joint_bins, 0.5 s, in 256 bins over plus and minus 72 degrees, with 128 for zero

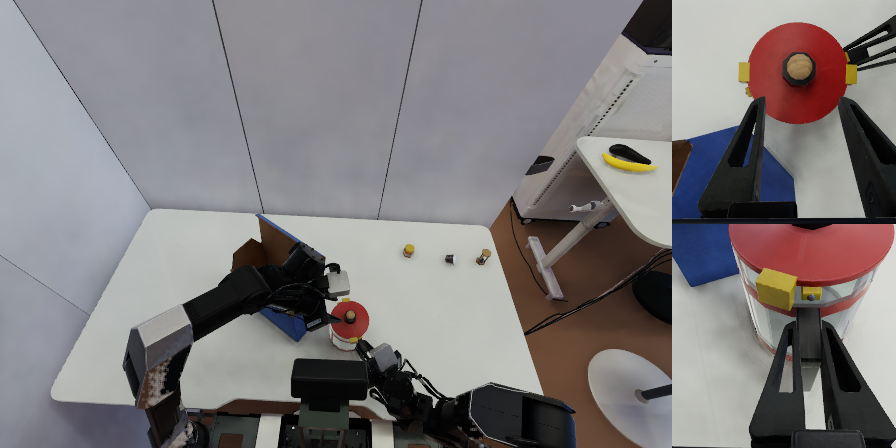R joints 70 93 -8 -64 -35 13, 195 -78 79, 80 51 -33, 54 -84 0, 14. L joints -49 106 -100 46 -15 24, 242 -5 182, 16 -62 -76, -97 -23 -3, 47. Camera -45 -3 853, 62 1 -78, 5 -100 3

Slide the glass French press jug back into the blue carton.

128 129 128 127 128 128 0 127 129 128 127 129 127 127
